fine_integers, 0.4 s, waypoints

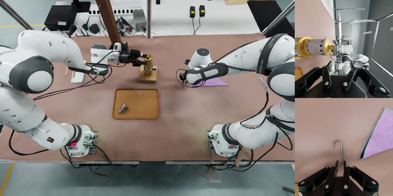R 421 -294 48, -3 1 -100, -30 -95 0, 21. L 457 32 297, -14 -99 0, 1 0 100, 68. Camera -53 17 935, 35 1 -94, -1 -100 -1
42087,-29357,4848,-31029,4791,474,2084,45738,3193,29688,15709,-1073,-1165,6797

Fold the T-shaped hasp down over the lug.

42172,-29305,4693,-31044,4735,495,2016,45740,3195,29689,15685,-1075,-1175,6811
